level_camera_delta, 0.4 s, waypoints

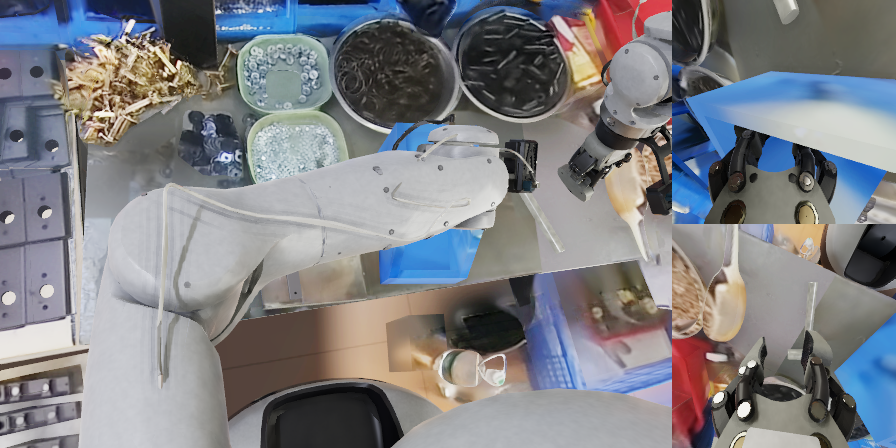R 503 785 283, 16 95 -26, -86 0 -51, 49. L 275 801 288, 21 91 35, 3 36 -93, 27. Camera 877, 16 96 25, 99 -16 0

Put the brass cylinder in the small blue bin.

R500500500500500500499 L501518503505500500473
